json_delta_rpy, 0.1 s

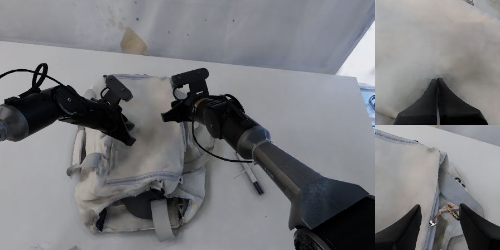R 466 35 137, 60 44 -67, 54 -84 -6, 49. L 387 173 119, 39 -30 -87, -61 -79 0, 0. Camera 83 -32 640, 53 8 -84, 15 -99 0

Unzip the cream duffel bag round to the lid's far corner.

{"right": {"position": {"x": 1.7, "y": -1.6, "z": 0.2}, "rotation": {"roll": 2.0, "pitch": 1.8, "yaw": -2.8}}}
